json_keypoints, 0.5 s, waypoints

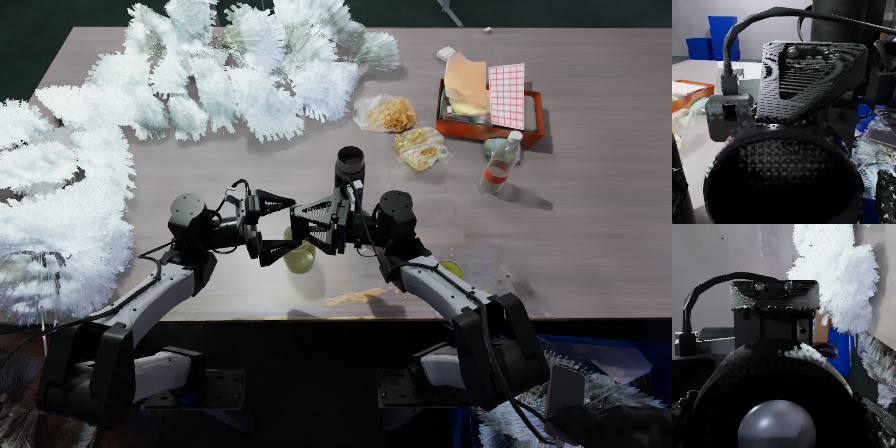R 255 12 258, 16 99 -1, -3 -1 -100, 69. L 254 31 261, 18 -98 0, -98 -18 -1, 93. Camera -171 -45 912, 54 -1 -84, -1 -100 1
{"right": {"points": [236.2, -106.1, 259.6, 256.4, 12.6, 302.8, 254.2, 12.0, 213.9]}, "left": {"points": [231.9, 148.8, 260.5, 198.1, 20.5, 260.3, 309.2, 41.0, 261.2]}}

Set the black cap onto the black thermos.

{"right": {"points": [268.4, -137.9, 302.6, 315.7, -25.0, 300.3, 319.1, -37.7, 253.9]}, "left": {"points": [229.9, 156.2, 253.8, 192.5, 28.7, 253.8, 305.1, 46.7, 251.6]}}
